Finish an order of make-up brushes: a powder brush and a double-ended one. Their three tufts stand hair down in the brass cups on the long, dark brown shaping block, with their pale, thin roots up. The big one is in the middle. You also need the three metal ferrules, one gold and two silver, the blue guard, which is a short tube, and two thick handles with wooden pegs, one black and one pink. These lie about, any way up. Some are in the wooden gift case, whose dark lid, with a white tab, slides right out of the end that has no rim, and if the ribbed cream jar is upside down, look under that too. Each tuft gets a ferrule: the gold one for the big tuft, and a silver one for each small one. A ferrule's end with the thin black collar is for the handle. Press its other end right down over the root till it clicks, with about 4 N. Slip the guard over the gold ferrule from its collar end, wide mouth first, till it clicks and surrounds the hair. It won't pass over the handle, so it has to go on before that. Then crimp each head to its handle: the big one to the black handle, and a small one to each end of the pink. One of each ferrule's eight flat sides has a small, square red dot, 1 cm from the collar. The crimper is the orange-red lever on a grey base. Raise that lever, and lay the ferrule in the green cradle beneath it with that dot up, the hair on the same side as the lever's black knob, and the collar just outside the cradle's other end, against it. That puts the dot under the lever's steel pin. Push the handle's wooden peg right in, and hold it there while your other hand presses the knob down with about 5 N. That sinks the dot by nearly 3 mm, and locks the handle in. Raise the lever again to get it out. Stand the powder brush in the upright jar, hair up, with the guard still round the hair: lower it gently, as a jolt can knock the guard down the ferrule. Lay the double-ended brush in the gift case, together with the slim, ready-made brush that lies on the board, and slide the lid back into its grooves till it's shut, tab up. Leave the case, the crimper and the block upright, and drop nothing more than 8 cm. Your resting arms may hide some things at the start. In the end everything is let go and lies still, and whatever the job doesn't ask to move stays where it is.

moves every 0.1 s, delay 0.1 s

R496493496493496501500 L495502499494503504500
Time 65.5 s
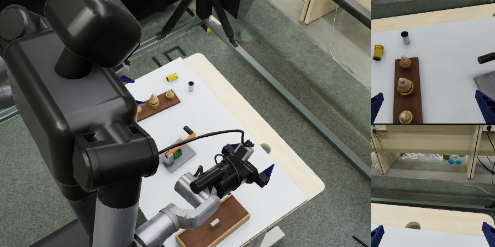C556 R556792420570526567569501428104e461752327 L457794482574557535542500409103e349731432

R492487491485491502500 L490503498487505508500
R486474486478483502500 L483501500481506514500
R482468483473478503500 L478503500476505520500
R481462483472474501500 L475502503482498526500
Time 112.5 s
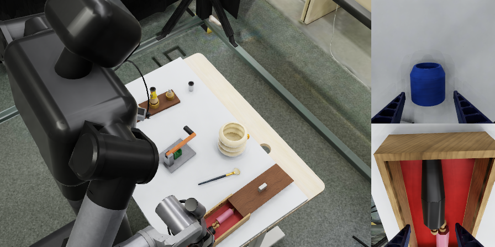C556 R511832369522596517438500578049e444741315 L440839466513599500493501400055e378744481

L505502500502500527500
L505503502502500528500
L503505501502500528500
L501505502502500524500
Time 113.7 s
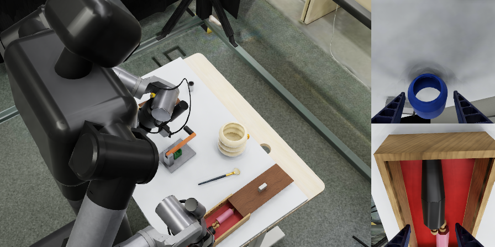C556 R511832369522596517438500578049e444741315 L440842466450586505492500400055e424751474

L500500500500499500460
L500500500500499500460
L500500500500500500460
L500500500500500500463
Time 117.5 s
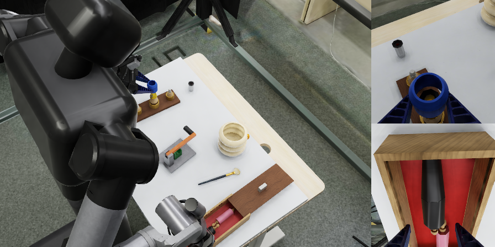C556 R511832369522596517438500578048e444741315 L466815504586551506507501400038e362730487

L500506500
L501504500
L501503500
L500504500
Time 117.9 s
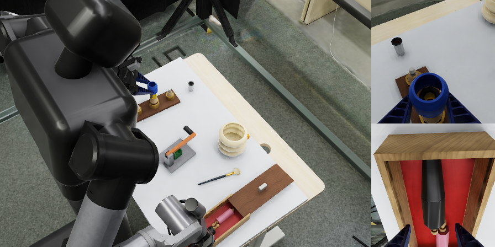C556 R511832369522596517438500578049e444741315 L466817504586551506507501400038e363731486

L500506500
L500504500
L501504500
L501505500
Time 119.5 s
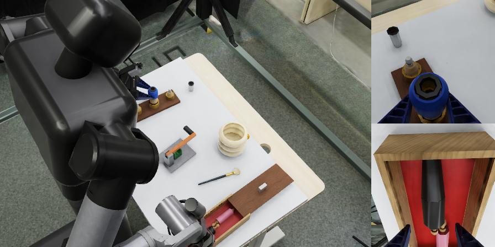C556 R511832369522596517438500578049e444741315 L466825505586551506507501400038e366736485

L500506499
L500504500
L500504500
L501504500
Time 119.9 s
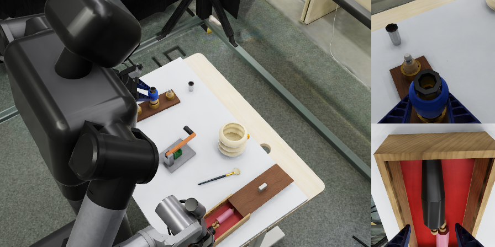C556 R511832369522596517438500578049e444741315 L466827504586551506507501400038e368737485

L501506500
L501504500
L500504500
L500504500
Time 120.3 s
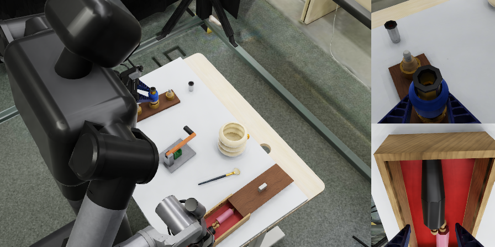C556 R511832369522596517438500578048e444741315 L466829504586551506507501400038e369738484

L500506500
L501504500
L501504500
L501505500
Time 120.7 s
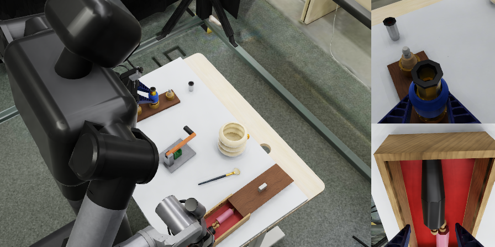C556 R511832369522596517438500578048e444741315 L466831504586551506507501400038e370739484

L500506500
L500504500
L499504500
L500505500
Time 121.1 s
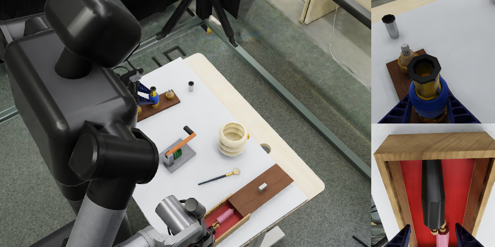C556 R511832369522596517438500578048e444741315 L466832504586551506507501400038e371740483

L500505500
L500505500
L500504500
L500500500500500500490
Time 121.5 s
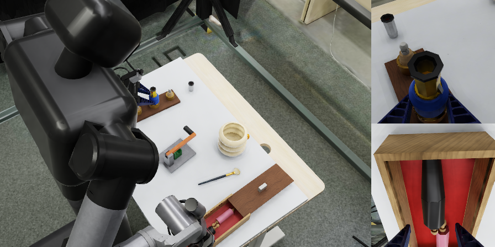C556 R511832369522596517438500578048e444741315 L467833504587550506506501400038e372741483

hold
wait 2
L500500500500500500518
L499500500500500500518
L499500500500500500515
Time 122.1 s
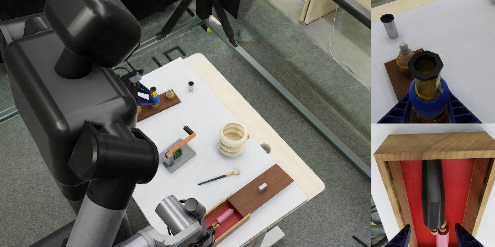C556 R511832369522596517438500578048e444741315 L467833504587550506506501400052e372741483

hold
hold
hold
L488494499
L478487498
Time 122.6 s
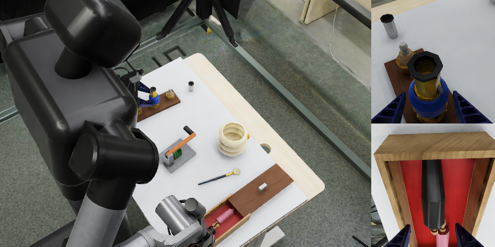C556 R511832369522596517438500578048e444741315 L465832504587549505506501400054e369738484

L478470498500500507500
L485455497499501513500
L506443488500506516500
L519444480502510520500
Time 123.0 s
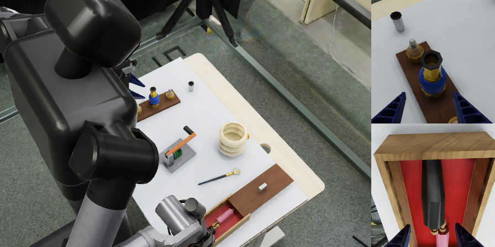C556 R511832369522596517438500578048e444741315 L458818504576565505504502400054e364723493

L534450469504516517500
L541460463505521515500
L545473461505524512500
L548479461505525509500
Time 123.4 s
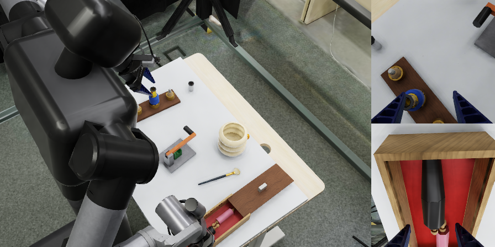C556 R511832369522596517438500578048e444741315 L472802490557582492476507403054e380709509

L549491460504525508500
L549499461503526507500
L544515466499525507500
L540528470497523509500
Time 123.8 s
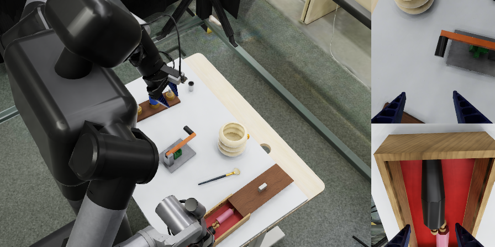C556 R511832369522596517438500578048e444741315 L490803471540588474440504420054e405716510

L526545484496516510500e554531477
L516554492494511509500e543535470
L506549498496504507500
L505536497498500504500
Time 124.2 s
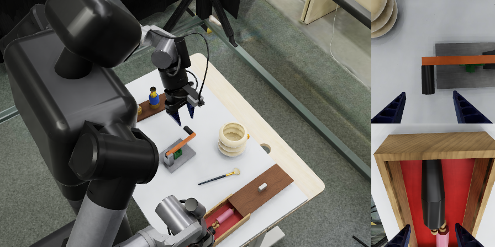C556 R511832369522596517438500578048e444741315 L498822465523589462426491434054e424727502

L504523495
L503516495
L502510497
L500507497
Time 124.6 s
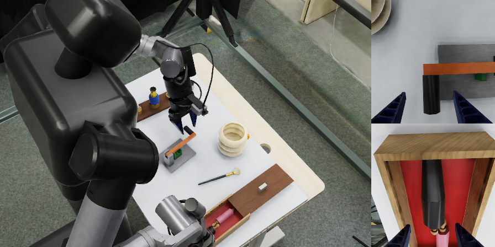C556 R511832369522596517438500578048e444741315 L499829463522589461426489434054e428731497

L500504498
L500502498
hold
hold
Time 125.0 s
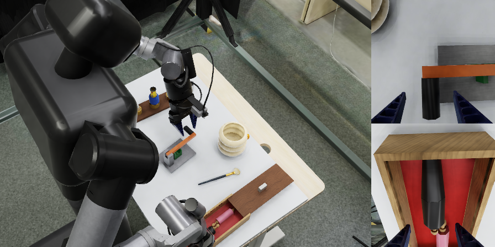C556 R511832369522596517438500578048e444741315 L499830463522589461426489433054e429732496

hold
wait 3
L500500500500500500460
L500500500500500500460
L500500500500500500460
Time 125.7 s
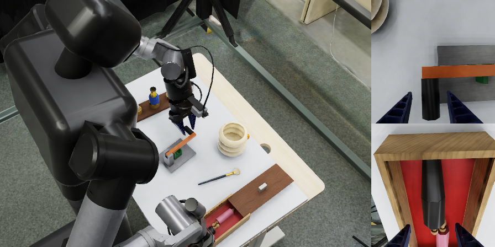C556 R511832369522596517438500578048e444741315 L499830463522589461426489433021e429732496

L500500500500500500479
L500499500500500500482
L500499500500500500482
L500500500500500500482
L499492500
L499484501
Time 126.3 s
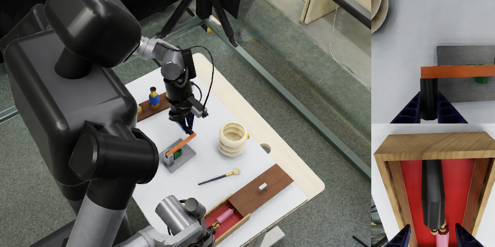C556 R511832369522596517438500578048e444741315 L499829463522589461426489433018e429731497

L497473498498500503490
L495467496495500506490
L493464493493500507490
L490464490492500507490
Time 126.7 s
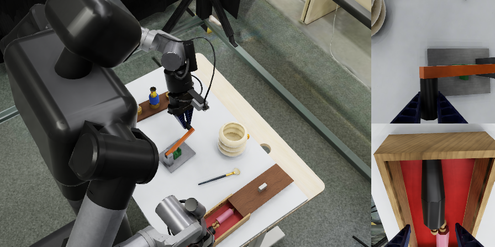C556 R511832369522596517438500578048e444741315 L496817461515588455428479434018e428727500

L486467487492500508490
L484470485493500508490
L482474482496500504490
L480477481
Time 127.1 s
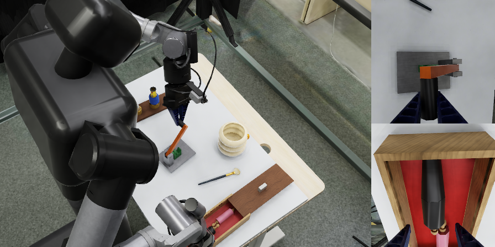C556 R511832369522596517438500578048e444741315 L489805454506584447431465436018e426723503

L477481478e479498508
L476484475e481501505
L474489473
L474492473
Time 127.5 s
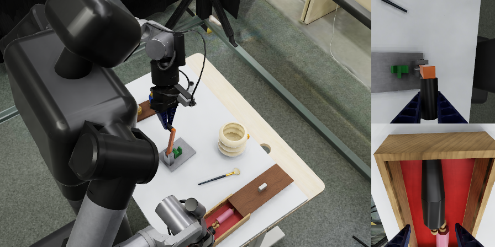C556 R511832369522596517438500578048e444741315 L479800445507585447431466436018e419722506

L473498472
L473503472
L477507476
L481509481
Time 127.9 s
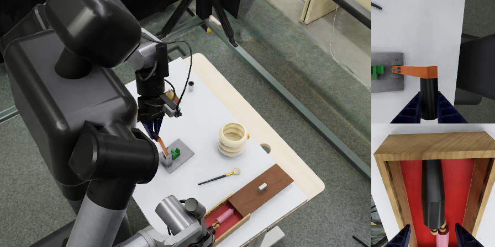C556 R511832369522596517438500578048e444741315 L468801435507585447431466436018e414723507

L488509488
L492508492
L498504498
L501501501
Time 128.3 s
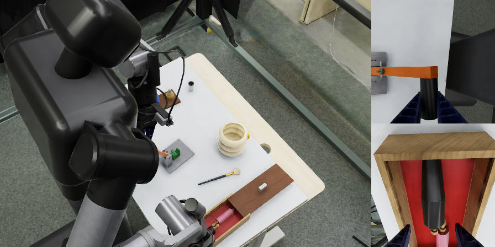C556 R511832369522596517438500578048e444741315 L464804431506584446431465437018e411726506

L503501502e498504498
L503501502e498504498
L503500502
L503500502
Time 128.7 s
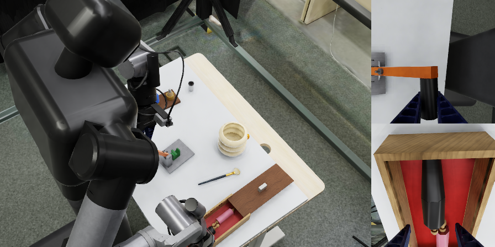C556 R511832369522596517438500578048e444741315 L464804431506584446431465437018e411727505

L503500502
L503500502
L503500503501500499519
L503500503501500499519
L501491507500500500515
L500483511
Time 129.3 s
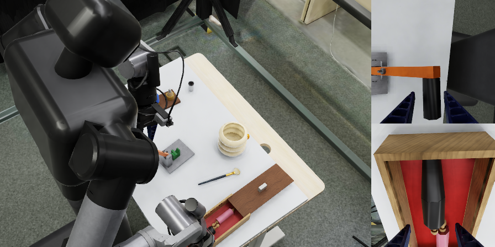C556 R511832369522596517438500578048e444741315 L464803432506584446431465437036e410725506

L501479519507492496500
L500479523513484492500
L497487523514478492500
L496496527514473494500
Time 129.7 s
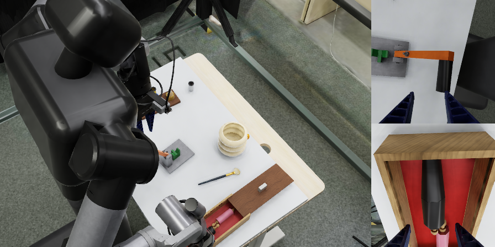C556 R511832369522596517438500578048e444741315 L465796442524590464445482418036e403721509

L494505533512469496500
L494510538510467496500
L493516545508462495500
L493520550507458494500e462524475
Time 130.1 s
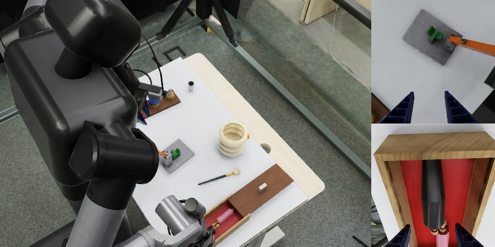C556 R511832369522596517438500578048e444741315 L465800460542591497493500400036e390726504

L492524551506458491500e461528467
L492526551506458488500
L490528547509460485500
L491528544512462482500
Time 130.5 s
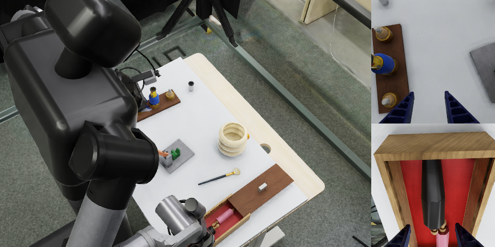C556 R511832369522596517438500578048e444741315 L464809482550578536553505415036e378737490

L490529536517467479500
L491528531522471478500
L491527519522477482500e517534435
L492524512522483487500e530527446
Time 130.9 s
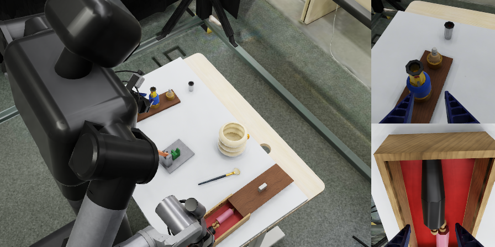C556 R511832369522596517438500578048e444741315 L463818495548545575584500446036e377751468

L494517508515489493500
L497510506511494497500
L499503504506497498500
L500502501
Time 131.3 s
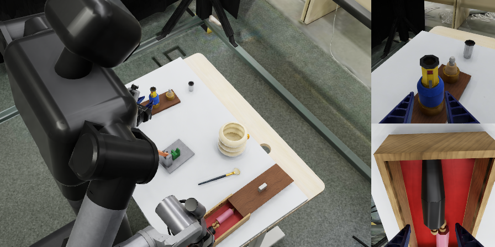C556 R511832369522596517438500578048e444741315 L461823497542528586590501456036e386757455

L501499502
L501499501
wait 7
L502500503500499499509
L504501506500499499509
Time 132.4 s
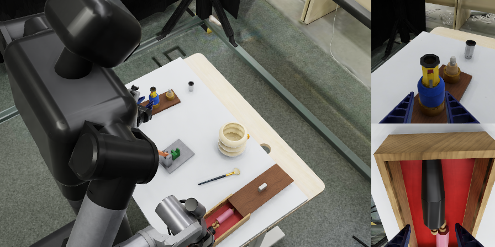C556 R511832369522596517438500578048e444741315 L462822498542528587590500457040e387758455

L506503512500498500505
L507505515
L507504514
L505504513
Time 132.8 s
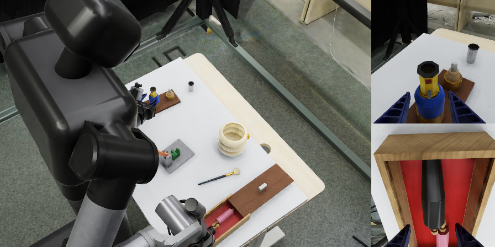C556 R511832369522596517438500578048e444741315 L464824503540527587591500458044e390758456

L503503509
L502501507
L501501504e505500507
L500500503e504500506
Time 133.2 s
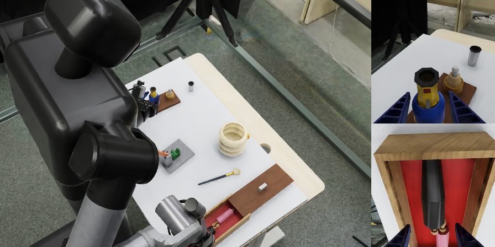C556 R511832369522596517438500578048e444741315 L465825506540528588591500459044e392758458

hold
hold
hold
L499500500500499500460
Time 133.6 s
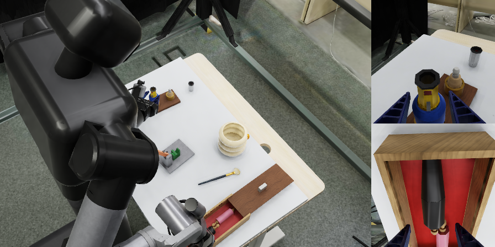C556 R511832369522596517438500578048e444741315 L466825506540528588591500459044e392758459

L499500500500499500460
L500501500500500500470
L500501500500500500481
L500501500500500500481
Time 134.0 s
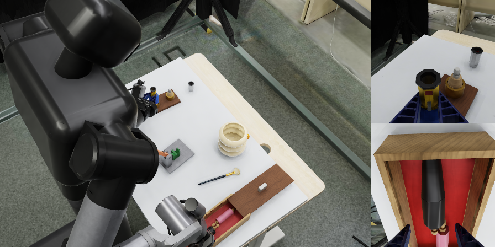C556 R511832369522596517438500578048e444741315 L465825506539527588591500459020e392758459

L500500500500500500481
L500487499
L500474499
L505482485494507514490
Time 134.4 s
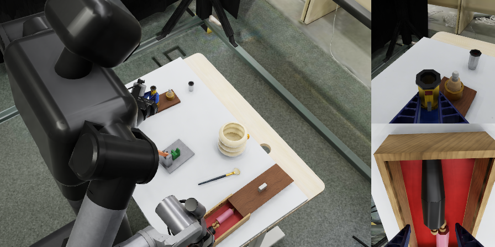C556 R511832369522596517438500578048e444741315 L466819506540527588591501459020e390757460

L510495471489515529490
L515500463487521532490
L516503462487524532490
L518503462487527530490
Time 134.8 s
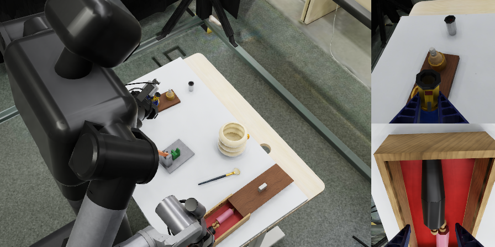C556 R511832369522596517438500578048e444741315 L469821491540561568566533432020e387755467

L519503462487530528490
L518503463487533525490
L518503464487534522490e525495522
L517503466487536518490e526493522
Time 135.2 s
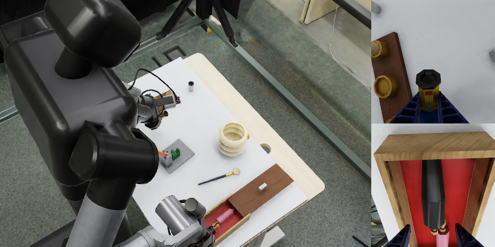C556 R511832369522596517438500578048e444741315 L475824474534587534510533406020e395752476

L517504464485537516490
L516505467485538513490
L518505467484539509490
L514505474486533506490
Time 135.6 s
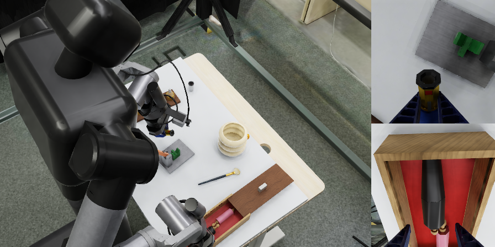C556 R511832369522596517438500578048e444741315 L480827456523597493450506414020e407748485

L512504479488526503490
L507504486492518502490
L505503490494511501490
L503501494497505500490
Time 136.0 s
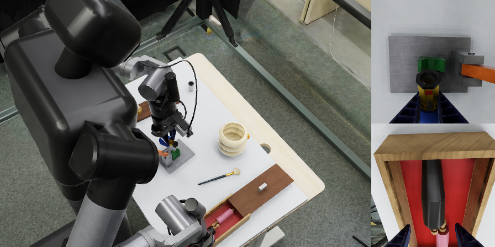C556 R511832369522596517438500578048e444741315 L483828449514596474427493432020e415745488

L502500499
hold
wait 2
L501503498499500500509
L501506498
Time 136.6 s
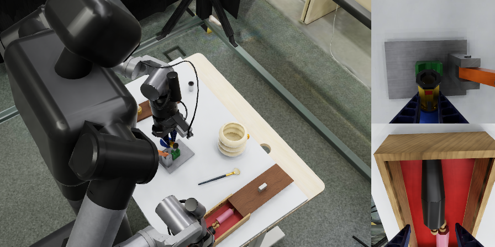C556 R511832369522596517438500578048e444741315 L484829448515595473426493433020e416745487

L500508499
L499508499
L499508499
L499508499499500501500
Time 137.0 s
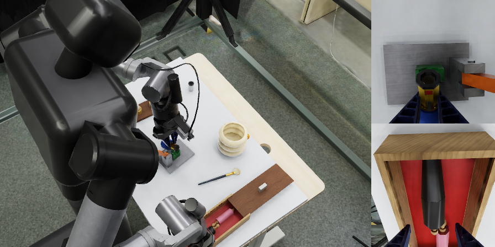C556 R511832369522596517438500578048e444741315 L484832448515595473426492433020e417746486

L499507499
L500506499
L502505497
L502505496
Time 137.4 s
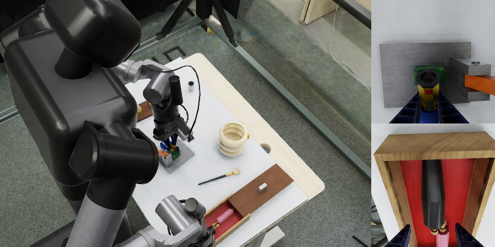C556 R511832369522596517438500578048e444741315 L484834448514595473427491433020e417746485

L502504497
L500504498
L500504499
L500505499
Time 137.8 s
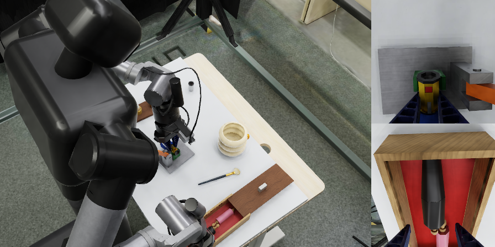C556 R511832369522596517438500578048e444741315 L485835447514595472426491433020e418747484

L500504500
L500502500
hold
hold
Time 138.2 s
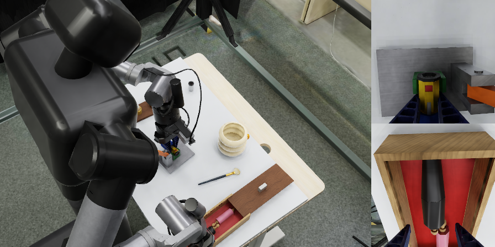C556 R511832369522596517438500578048e444741315 L485836447514595472426491433020e418747484

L499501500500500500514
L499500500500500500510
L499500500
hold
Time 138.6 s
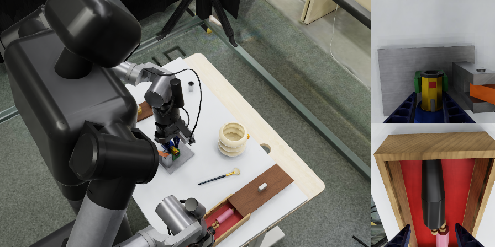C556 R511832369522596517438500578048e444741315 L485836447514595473426492433030e418747484

hold
hold
R500505501497501498487 L497488503
R500510502494501495487 L495476506
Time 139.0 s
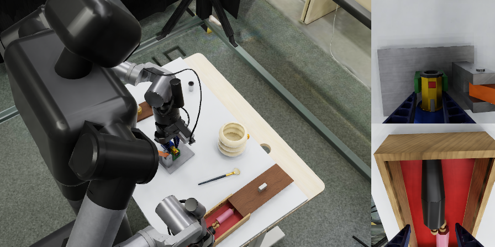C556 R512832368524596515438503578043e443742317 L484835447514595472426491433030e417746486

R499514506495501496493 L494459505499500500500
R501517505496501497500 L492447500498499501500
R502515504e510505501 L488443492495499500500
R501512503e515502494 L482444486492499500500
